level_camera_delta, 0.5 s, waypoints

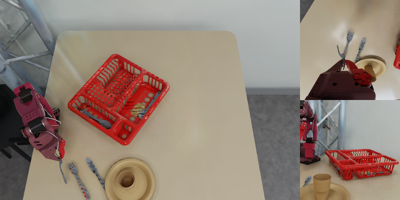R -268 769 198, 14 96 -24, 67 9 73, 2. Camera 912, -1 90 44, 100 1 0

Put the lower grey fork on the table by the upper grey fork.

R488513497486464508498
